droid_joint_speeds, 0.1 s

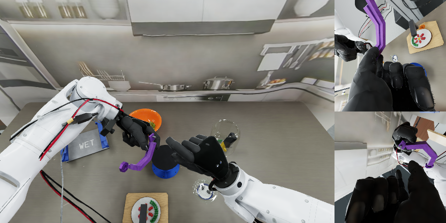R joints -46 -37 2 -96 -50 15 -74, 386 -41 296, 28 91 -30, -35 -19 -92, 28, tips -21 -132 176, -22 -177 176, -13 -137 112, 1 -131 102, 13 -132 90. L joints 38 -68 -46 -60 -6 13 -83, 420 22 251, -77 -63 9, 29 -47 -83, 7, tips 9 139 179, 4 162 176, 2 139 117, 13 138 106, 27 128 86. Camera 118 -33 696, 71 2 -70, 2 -100 -1

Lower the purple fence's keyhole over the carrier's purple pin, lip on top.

[-0.30, -0.16, 0.29, 0.20, -0.07, -0.21, -0.10, 0.67, 0.000, 0.000, 0.000, 0.000, 0.000, 0.000, 0.000, 0.000, 0.000, 0.000, 0.000, 0.000, 0.000, 0.000, 0.000, -0.19, 0.07, 0.43, 0.12, -0.52, 0.08, 0.19, 1.00, 0.000, 0.000, 0.000, 0.000, 0.000, 0.000, 0.000, 0.000, 0.000, 0.000, 0.000, 0.000, 0.000, 0.000, 0.000]
